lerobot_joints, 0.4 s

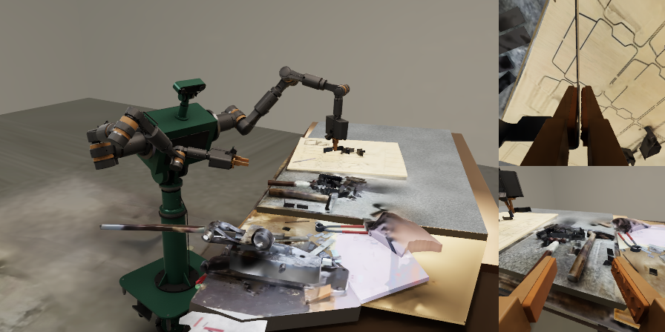R joints 40 81 132 116 -21 -60 -41, 542 10 158, 72 68 -18, 69 -73 -1, 41. L joints -83 59 94 -68 25 -79 -50, 615 561 114, 0 -1 -100, -91 42 0, 2. Base. Camera 1773 -1209 774, -66 67 -34, 71 70 0
{"right_j1.pos": 39.6, "right_j2.pos": 80.9, "right_j3.pos": 132.4, "right_j4.pos": 115.5, "right_j5.pos": -21.0, "right_j6.pos": -60.4, "right_j7.pos": -40.8, "right_grip.pos": 56, "left_j1.pos": -83.4, "left_j2.pos": 58.9, "left_j3.pos": 93.9, "left_j4.pos": -67.6, "left_j5.pos": 24.7, "left_j6.pos": -78.7, "left_j7.pos": -50.4, "left_grip.pos": 3, "forward.pos": 0.0, "left.pos": 0.0, "turn_left.pos": 0.0}

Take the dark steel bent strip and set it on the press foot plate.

{"right_j1.pos": 38.8, "right_j2.pos": 83.4, "right_j3.pos": 132.9, "right_j4.pos": 114.7, "right_j5.pos": -20.9, "right_j6.pos": -61.0, "right_j7.pos": -40.8, "right_grip.pos": 56, "left_j1.pos": -85.7, "left_j2.pos": 63.4, "left_j3.pos": 90.5, "left_j4.pos": -76.1, "left_j5.pos": 23.6, "left_j6.pos": -75.3, "left_j7.pos": -55.8, "left_grip.pos": 0, "forward.pos": 0.0, "left.pos": -0.2, "turn_left.pos": 0.0}
